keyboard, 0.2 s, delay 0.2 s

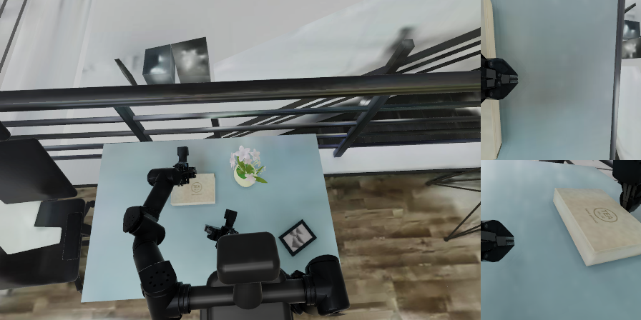R -175 1367 199, -60 70 39, 73 67 -9, 0. L -264 1375 491, 10 92 39, 99 -11 1, 0. Camera 1416, -1 93 38, 100 1 0

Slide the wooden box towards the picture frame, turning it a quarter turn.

R> a12 f9 w4 L> d5 r1 s24
